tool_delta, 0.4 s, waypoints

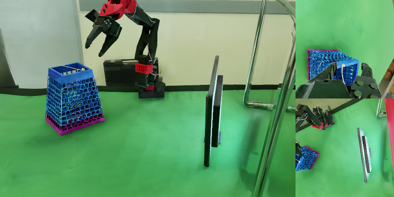R -145 154 681, -41 80 -45, -56 -61 -57, 40. Camera 383, -3 41 91, 100 7 0

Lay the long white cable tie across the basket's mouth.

done
